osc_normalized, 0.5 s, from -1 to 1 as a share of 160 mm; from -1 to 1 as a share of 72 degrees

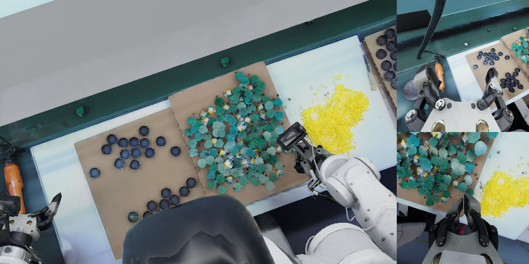R 221 -334 58, 43 16 -89, 36 -93 1, 2. L 335 313 203, 79 -33 -51, -37 -93 2, 109. Camera 183 -38 1296, 14 -5 -99, -33 -94 0

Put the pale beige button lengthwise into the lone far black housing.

[0.281, 0.672, -0.001, 0.002, 0.000, 0.104, 1.00, -0.422, -0.462, -0.397, -0.112, -0.168, -0.251, -0.15]
